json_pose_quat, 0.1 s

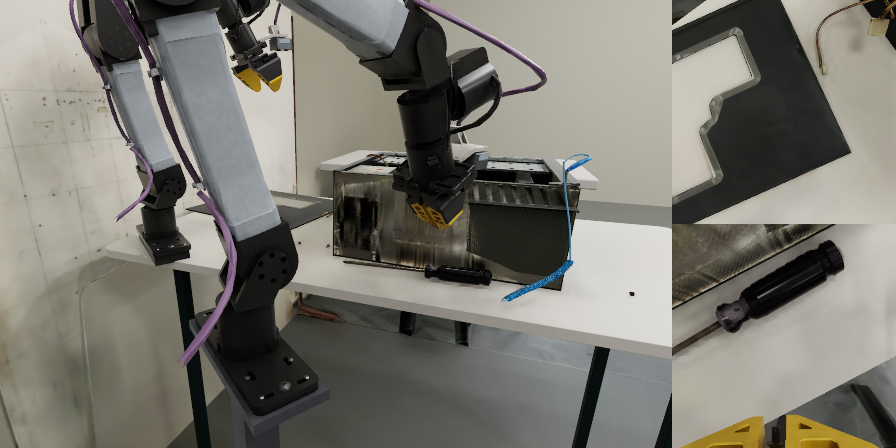R 297 -241 126, 41 11 -91, 14 -99 -6, 4. L 272 272 326, 47 0 -88, -2 -100 -1, 93. Camera -134 -599 289, 54 78 -30, 82 -57 0
{"right": {"position": [0.297, -0.241, 0.126], "rotation": [0.042, -0.974, -0.062, -0.213], "gripper": 0.004}, "left": {"position": [0.272, 0.272, 0.326], "rotation": [0.003, -0.970, 0.011, -0.243], "gripper": 0.093}}

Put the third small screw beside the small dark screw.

{"right": {"position": [0.322, -0.266, 0.134], "rotation": [0.067, -0.962, -0.102, -0.245], "gripper": 0.000}}
